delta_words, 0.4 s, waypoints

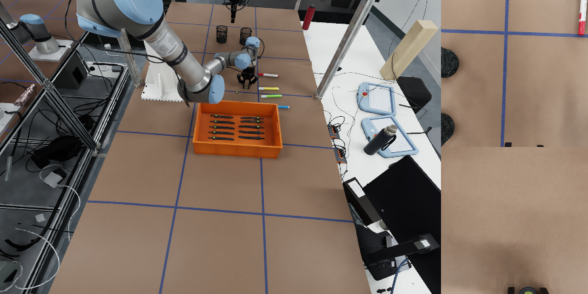R 198 996 1162, 0 100 -1, 100 0 -5, 31. L 102 733 1489, 0 100 -1, -7 -1 -100, 30. Camera 1009, 2 83 56, 100 -3 0

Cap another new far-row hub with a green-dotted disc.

R down 1 tipaway 0 close 30 L right 0
